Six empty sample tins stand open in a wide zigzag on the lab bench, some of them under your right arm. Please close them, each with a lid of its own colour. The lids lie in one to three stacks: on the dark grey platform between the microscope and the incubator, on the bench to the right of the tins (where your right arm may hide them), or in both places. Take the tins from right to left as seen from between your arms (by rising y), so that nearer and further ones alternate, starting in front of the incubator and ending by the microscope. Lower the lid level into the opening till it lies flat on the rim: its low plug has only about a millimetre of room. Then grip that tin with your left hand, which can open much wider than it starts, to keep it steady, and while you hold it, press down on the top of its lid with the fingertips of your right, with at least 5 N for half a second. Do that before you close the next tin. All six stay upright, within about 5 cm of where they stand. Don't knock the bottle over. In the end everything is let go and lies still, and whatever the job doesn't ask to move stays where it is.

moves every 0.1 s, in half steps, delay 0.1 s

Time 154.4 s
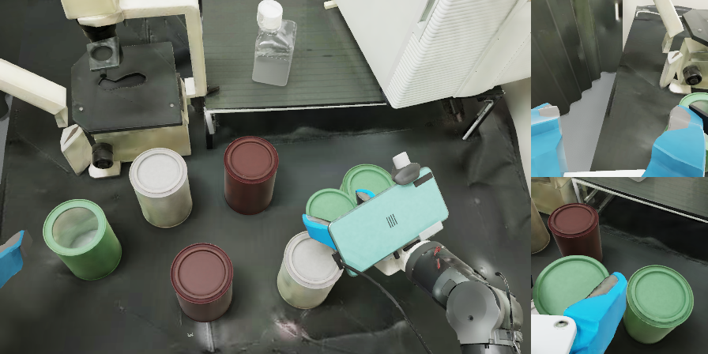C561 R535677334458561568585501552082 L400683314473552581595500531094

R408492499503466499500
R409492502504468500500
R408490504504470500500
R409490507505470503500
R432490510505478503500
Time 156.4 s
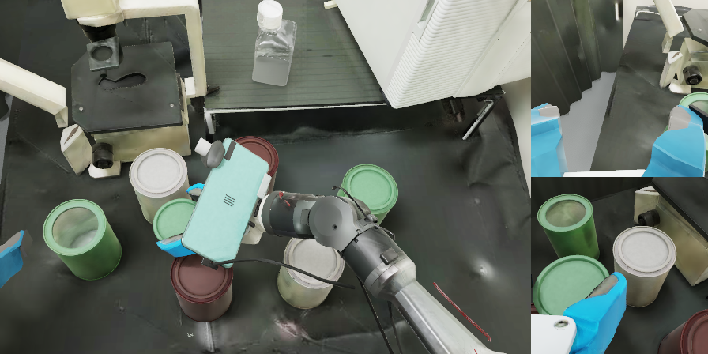C561 R474683329427563526534502594082 L400683314473552581595500531094

R428496503504486505500
R428496503503488504500
R420498501503486504500
R412498499503484504500
R430500500504488502500
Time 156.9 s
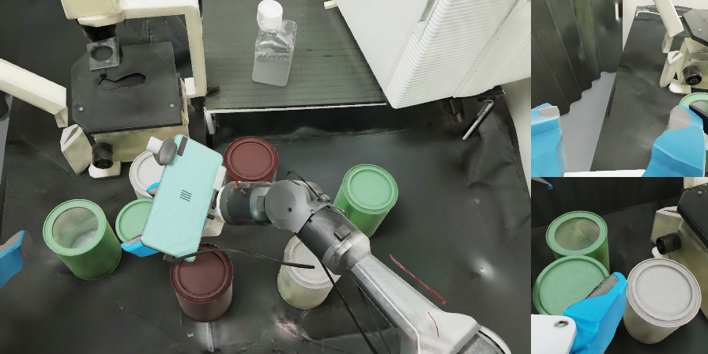C561 R457684329424562517522501597082 L400683314473552581595500531094

R440500498502490501500
R446498495502490501500
R451498495501492503500
R459500492499492502500
R465500493499494502500
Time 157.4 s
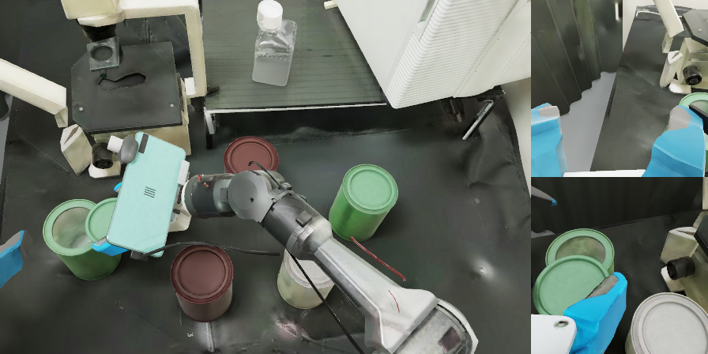C561 R446686329422562513516500599082 L400683314473552581595500531094

R470498493499494502500
R474496493
R476498494
R478498495500496500500
R478498495500494500500
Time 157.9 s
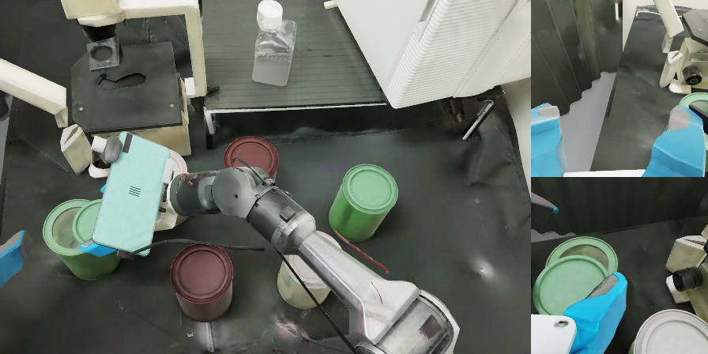C561 R441686329422562510513500599082 L400683314473552581595500531094

R482496495
R488496494
R492496494
R494496495
R494496495
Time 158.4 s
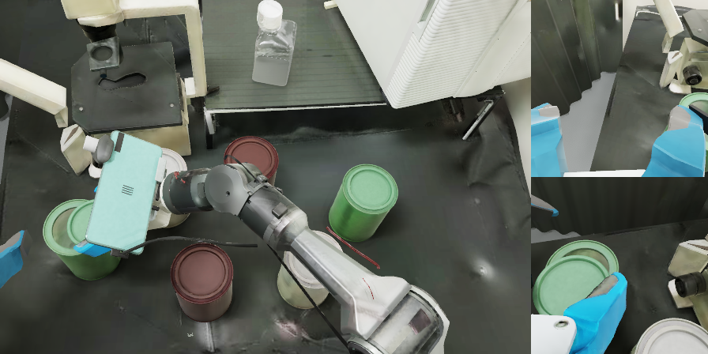C561 R439687328422562509511500599082 L400683314473552581595500531094

R496494495
R496496495
R497496496
R497498496
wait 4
R488504505501500503500
R482508509503498504500
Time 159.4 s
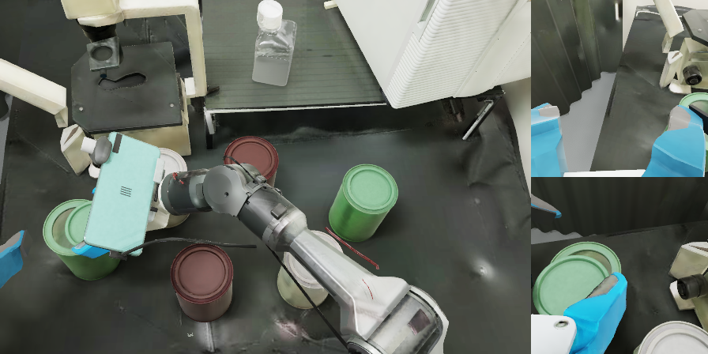C561 R438686328422562508511501599082 L400683314473552581595500531094

R477510510504498505500
R478508516507498504500
R483502516505500503500
R485500515
R485502512
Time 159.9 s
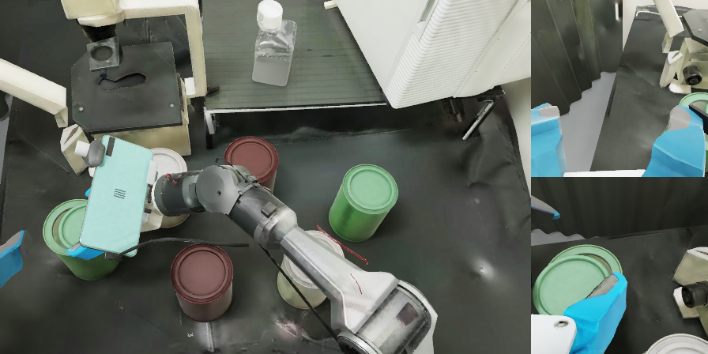C561 R435689328421561506508500600082 L400683314473552581595500531094

R485504512
R485506512
R489502512
R494500512
R496496512
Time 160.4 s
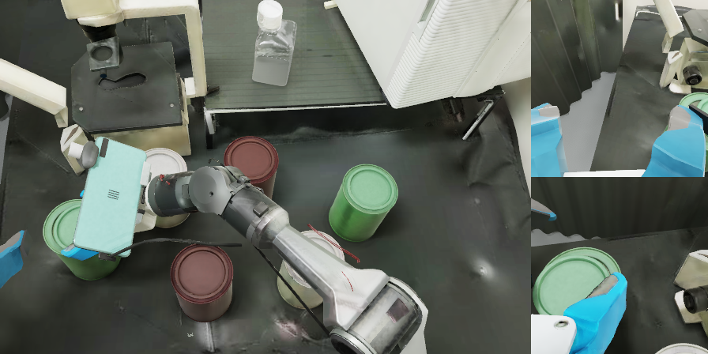C561 R433691328421561506508500600082 L400683314473552581595500531094

R499494511
R499496511
R499496511
R498496508
R499498506
hold
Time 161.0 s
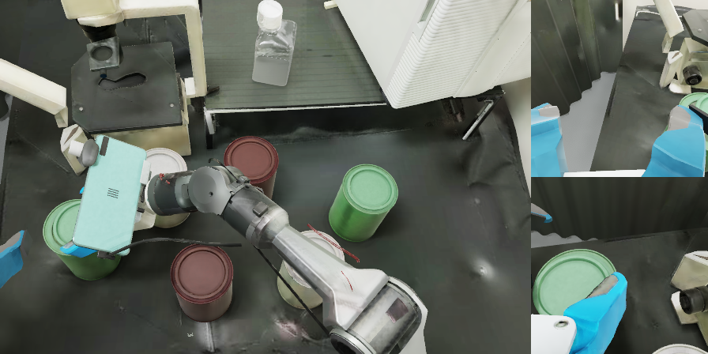C561 R432690329421560508509499600082 L400683314473552581595500531094

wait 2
R491502500502498501500
R482506500
R479508501
R482510500
R489506499
R496504500
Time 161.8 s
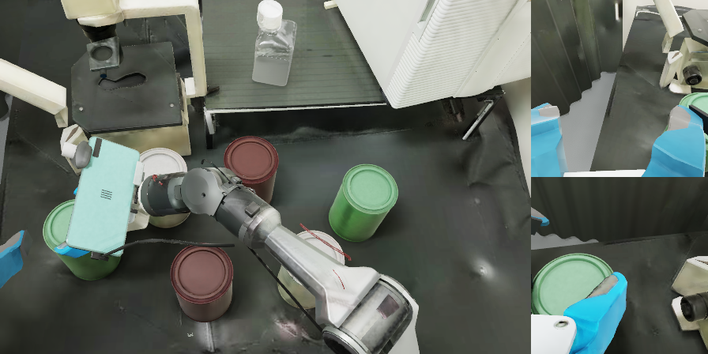C561 R429692330420560508508498600082 L400683314473552581595500531094

hold
hold
R500500500500498500514
R500500500498498499512
R501500498498498499507
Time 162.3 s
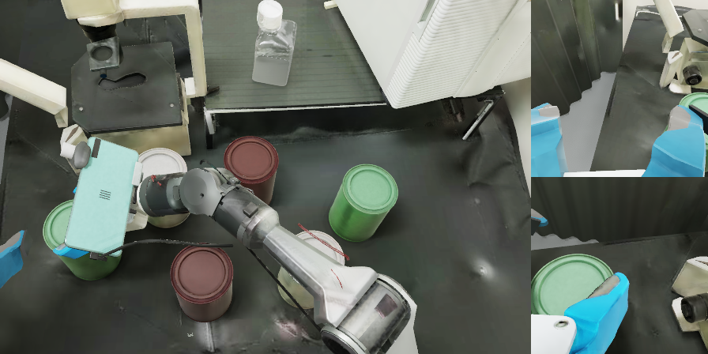C561 R429692330420560508508498600089 L400683314473552581595500531094

R504504497
R505508496
R503506495
R502504496
hold
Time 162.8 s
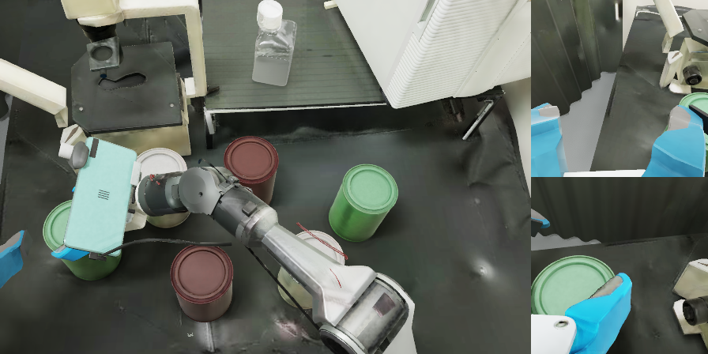C561 R429692329420560506507499600093 L400683314473552581595500531094

R504488500
R509476500
R516476508501504498460
R520478517500506496460
R517480515502506496460
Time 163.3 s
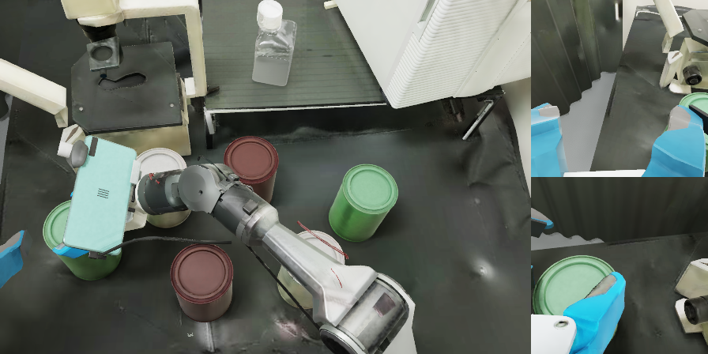C561 R429691329421561506507500600068 L400683314473552581595500531094

R512482511501504498460
R508488506500502500460 L530498498500510500500
R505488503502500501473 L561496496500520500500
R504488505502502501491 L581496492498528499500
R504490505 L587512489497530501500
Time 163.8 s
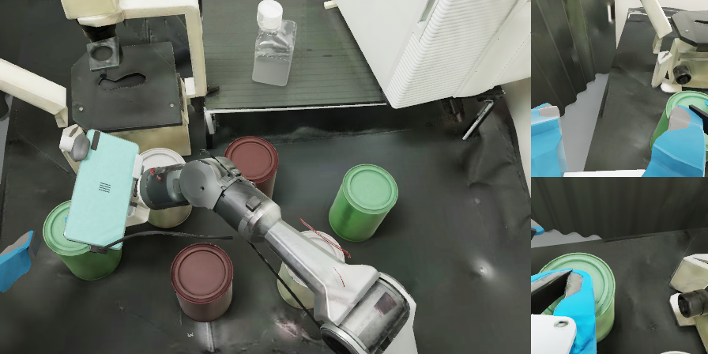C561 R431689330422563507508499600000 L405682314479551584597499525094

R503490504 L583528487497530501500
R503490504 L583538487497530501500
R501494503 L573548495499526502500
L571552503500526500500
L563552508502522501500
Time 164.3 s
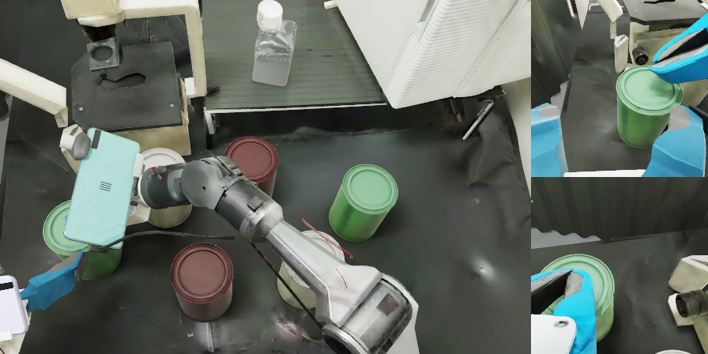C561 R431688330422562507509499600000 L422689312496553585600499505094

L545548530504516502500
L530544554504510502500
L521544567504506502500
L515536562
L511528553
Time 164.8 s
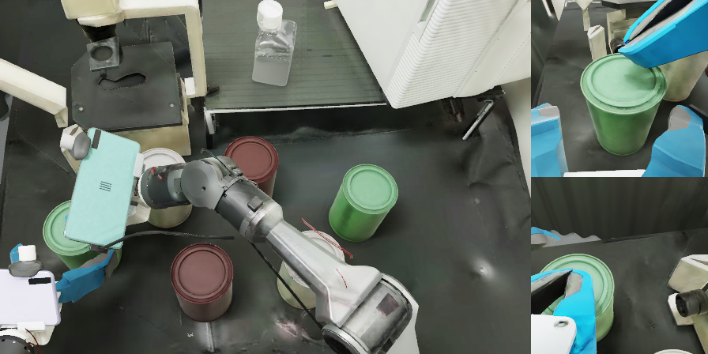C561 R431688330422562508509499600000 L430700320504552586600500496094

L506520541
L505514534
L505508521
L503502511
R500510500 L503498506500500500488
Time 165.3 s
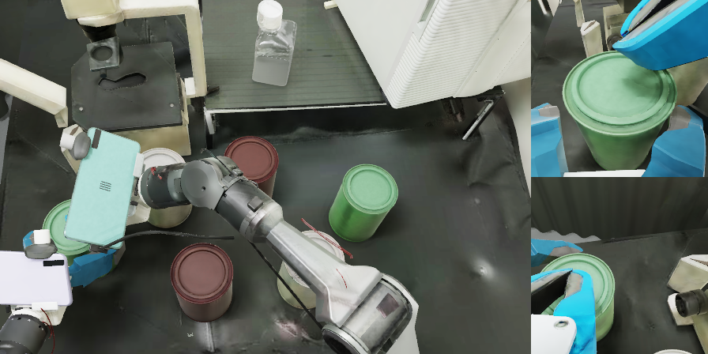C561 R431688331422562508509499600000 L431705327505552585600500495094

R500520500 L502498505500500500488
R501526498 L502498505500500500490
R500528496 L502498505500500500490
R500526496 L503498504500500500490
R497522496
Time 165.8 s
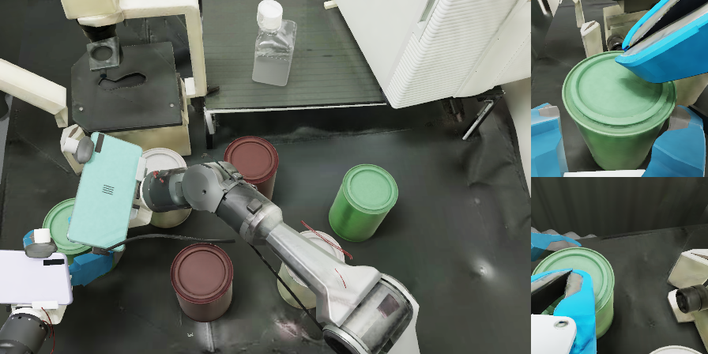C561 R431691331422562509510499599000 L431705327505552585600500495093

R500526496
R500530496
R501532494
R504538493
R505542491497496496500
